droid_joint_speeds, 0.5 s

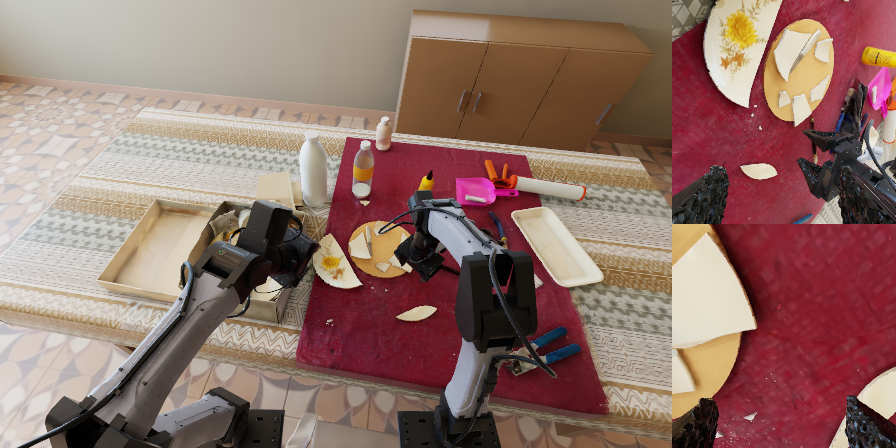R joints 6 109 84 -62 0 53, 359 -193 70, 3 0 -100, -74 -67 -3, 65. L joints -24 68 66 -46 10 -80, 293 72 235, 54 -42 -73, 58 -45 68, 56. Camera -90 16 820, 63 0 -78, 1 -100 1

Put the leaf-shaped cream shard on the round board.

[0.00, -0.39, -0.57, 0.21, 0.01, 0.45, 0.38, 0.00, 0.00, 0.00, 0.00, 0.00, 0.00, 0.40]
